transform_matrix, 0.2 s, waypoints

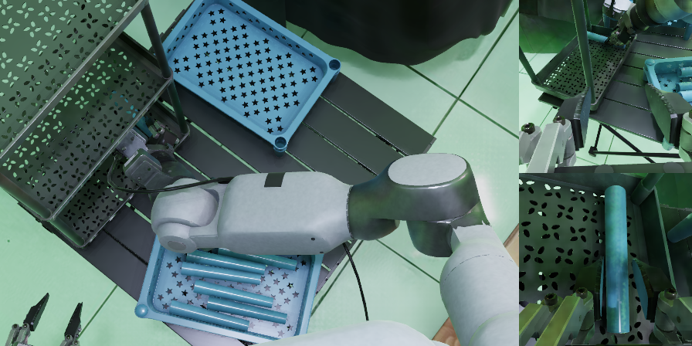R 517 150 32, 70 16 -70, 53 -77 35, 28. L 224 290 191, 79 -37 -50, -42 -91 0, 45. Camera 102 25 1334, 22 -4 -97, -19 -98 0
right matrix: 0.487 0.526 0.697 0.517 0.612 -0.775 0.157 0.150 0.623 0.350 -0.699 0.032; gripper: 0.028
left matrix: 0.454 -0.421 0.785 0.224 -0.208 -0.907 -0.366 0.290 0.867 0.002 -0.499 0.191; gripper: 0.045

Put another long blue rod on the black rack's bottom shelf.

right matrix: 0.483 0.528 0.699 0.497 0.607 -0.777 0.167 0.146 0.631 0.344 -0.696 0.067
left matrix: 0.454 -0.421 0.785 0.224 -0.209 -0.907 -0.366 0.291 0.866 0.002 -0.499 0.191
